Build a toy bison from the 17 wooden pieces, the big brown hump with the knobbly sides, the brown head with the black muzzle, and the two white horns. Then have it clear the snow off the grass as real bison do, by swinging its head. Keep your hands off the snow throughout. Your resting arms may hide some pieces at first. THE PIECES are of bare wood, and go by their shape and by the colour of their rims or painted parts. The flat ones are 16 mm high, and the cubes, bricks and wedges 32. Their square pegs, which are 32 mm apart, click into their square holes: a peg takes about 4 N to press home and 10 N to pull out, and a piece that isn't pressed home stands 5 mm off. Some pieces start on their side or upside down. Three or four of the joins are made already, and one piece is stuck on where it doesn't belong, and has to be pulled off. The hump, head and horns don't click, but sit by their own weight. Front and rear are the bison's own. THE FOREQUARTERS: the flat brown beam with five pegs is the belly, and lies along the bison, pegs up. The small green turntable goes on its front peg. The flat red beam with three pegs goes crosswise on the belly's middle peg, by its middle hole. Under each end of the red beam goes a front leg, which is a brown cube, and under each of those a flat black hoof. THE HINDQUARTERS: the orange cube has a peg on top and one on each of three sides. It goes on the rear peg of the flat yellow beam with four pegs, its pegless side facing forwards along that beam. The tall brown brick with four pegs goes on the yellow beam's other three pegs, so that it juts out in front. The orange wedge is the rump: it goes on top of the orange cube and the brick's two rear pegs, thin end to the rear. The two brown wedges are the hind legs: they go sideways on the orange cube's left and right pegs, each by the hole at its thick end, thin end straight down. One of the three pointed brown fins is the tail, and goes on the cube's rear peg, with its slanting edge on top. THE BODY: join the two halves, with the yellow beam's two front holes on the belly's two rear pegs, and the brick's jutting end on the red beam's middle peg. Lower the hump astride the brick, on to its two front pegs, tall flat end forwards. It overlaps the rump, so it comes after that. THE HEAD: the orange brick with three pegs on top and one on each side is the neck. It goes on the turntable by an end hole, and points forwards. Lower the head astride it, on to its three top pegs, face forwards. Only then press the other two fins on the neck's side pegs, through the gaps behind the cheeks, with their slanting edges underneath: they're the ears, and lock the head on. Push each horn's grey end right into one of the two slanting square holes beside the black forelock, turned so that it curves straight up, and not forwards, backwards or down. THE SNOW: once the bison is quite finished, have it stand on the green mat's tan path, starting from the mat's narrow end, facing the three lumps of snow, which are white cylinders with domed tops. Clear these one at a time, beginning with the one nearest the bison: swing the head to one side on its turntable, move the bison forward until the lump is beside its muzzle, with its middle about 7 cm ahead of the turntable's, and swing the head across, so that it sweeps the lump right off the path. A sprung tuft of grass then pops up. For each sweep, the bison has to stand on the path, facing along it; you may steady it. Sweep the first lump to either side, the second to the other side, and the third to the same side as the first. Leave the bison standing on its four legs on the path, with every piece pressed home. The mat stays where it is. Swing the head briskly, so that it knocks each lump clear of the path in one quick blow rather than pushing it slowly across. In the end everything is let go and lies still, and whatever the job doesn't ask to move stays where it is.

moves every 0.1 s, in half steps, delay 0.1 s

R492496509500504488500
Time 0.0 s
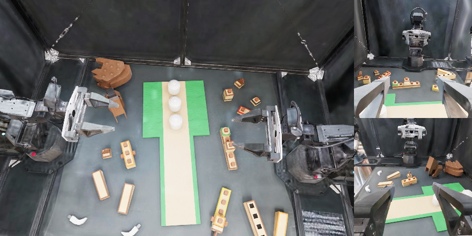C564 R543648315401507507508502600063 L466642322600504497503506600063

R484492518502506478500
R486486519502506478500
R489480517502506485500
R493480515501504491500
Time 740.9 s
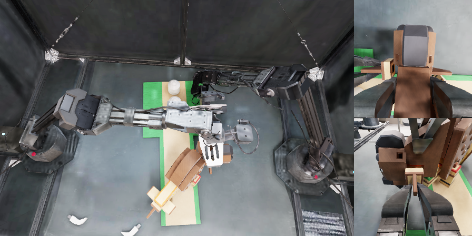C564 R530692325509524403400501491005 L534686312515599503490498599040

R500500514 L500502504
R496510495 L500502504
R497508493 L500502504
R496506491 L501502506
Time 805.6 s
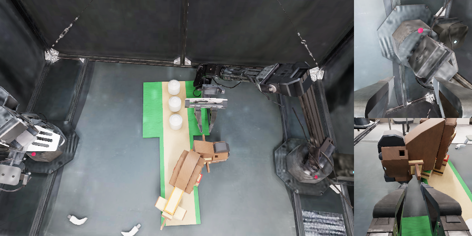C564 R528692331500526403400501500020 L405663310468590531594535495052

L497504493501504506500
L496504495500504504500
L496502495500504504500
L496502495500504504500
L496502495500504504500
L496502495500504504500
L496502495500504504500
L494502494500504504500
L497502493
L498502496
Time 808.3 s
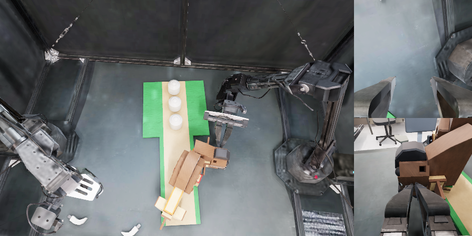C564 R540691316479527406403503523000 L435679284481595524591526467047

R502498489 L567518445489512491500
R501498491 L567518445489512491500
R507492516 L570518445489512491500
R513486539 L569518446490512489500
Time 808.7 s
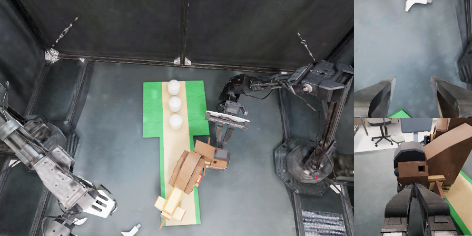C564 R540691315476527407403503525000 L446684275485597521588523459047

R512488533 L569518446489510488500
R506494520 L571516447489512488500
R504498505 L570516445486512489500
L571518447486514489500
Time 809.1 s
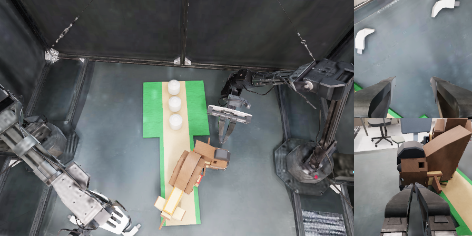C564 R542689320476526407403502526000 L456690265490598518586518451047

L571520447486514489500
L570518449484514488500
L551506468487508490500
L544508475486510489500
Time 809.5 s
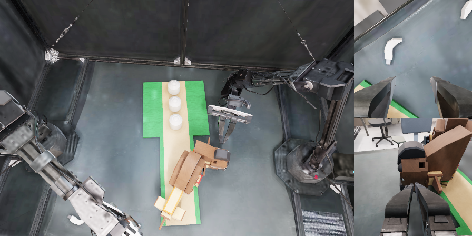C564 R542689320476526406403502525000 L466696257495599512581511442047

L541510476484512488500
L542510474484512488500
L531502484487508490500
L521502492491502492500
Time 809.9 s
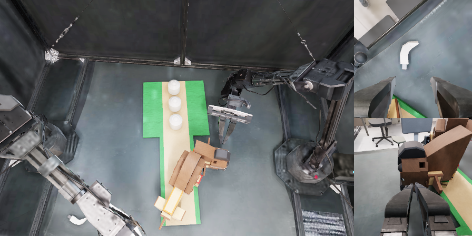C564 R542689320476526406403503525000 L470701252500600506575504435047

L515504498494500494500
L509508501496498495500
L508506503
L508506503
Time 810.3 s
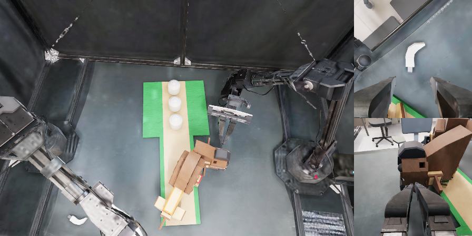C564 R542689320476526406403503525000 L472704251501600504575502433047

L507504504
L508502503498500496500
L508502503
L510496504
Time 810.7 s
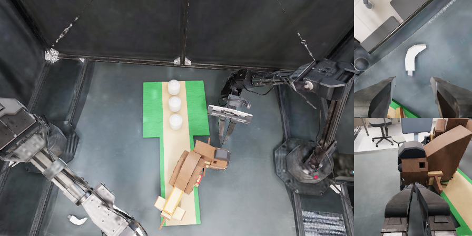C564 R542689320476526406403503525000 L472707251502600504575501433047

L508490503
L507488504
L508486503
L508486503
L508486503
L507486504
L508486503
L508486503
L508486503
L508486503
L508486503
L508488503
L506488501
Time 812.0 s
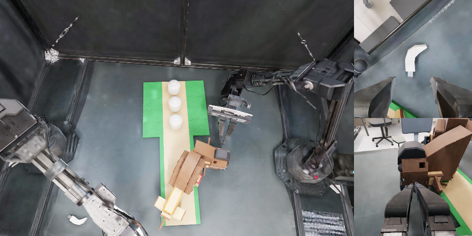C564 R542689320476526406403503525000 L472708251502600504574501433047

L506488501
L503488502
L501490498
L501492498
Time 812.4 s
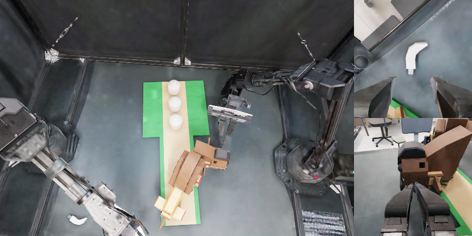C564 R542689320476526406403503525000 L473707252502600503575501434047

L500494500
L501494498
L499494497
L499494497
L501494498
L500494500
L501494498
L501494498
L501494498
L501510498
L499524497
L499534497
L497540501
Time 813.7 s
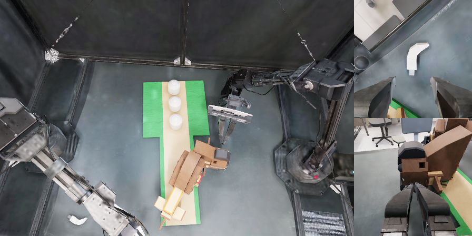C564 R542689320476526406403503525000 L473708252503600503575499433047

L497540501
L496530502
L496528502
L494530501
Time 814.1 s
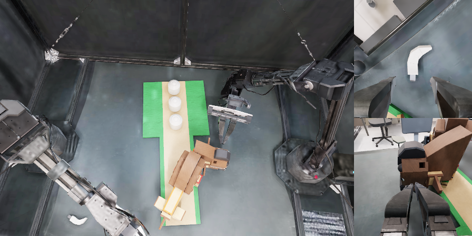C564 R542689320476526406403503525000 L473712251504600502575498433047

L497530501
L496532502
L494530501
L495526504
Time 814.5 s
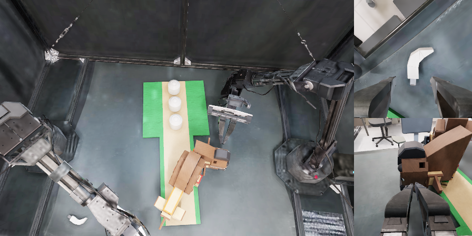C564 R542689320476526406403503525000 L473715251504600502574498433047

L496520502
L496516502
L496514502
L496514502
L496514502
L496514502
L496514502
L496514502
L496514502
L496514502
L495514504
L496514502
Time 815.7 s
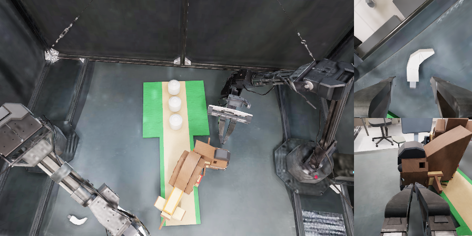C564 R542689320476526406403503525000 L473717251504600502574498433047

L497508501
L499508502
L497508501
L497508501
L497508501
L497508501
L497508501
L499508502
L497508501
L497506501
L497506501
L499506502
L497508501
L499506502
L499510502
L497516501
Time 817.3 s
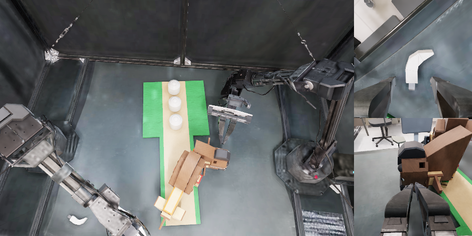C564 R542689320476526406403503525000 L473717251503600502574499433047

L499512502
L499508502
L499508502
L499508502
L497508501
L497508501
L497508501
L499508502
L499508502
L497508501
L499508502
L499508502
L497508501
L499508502500502500460
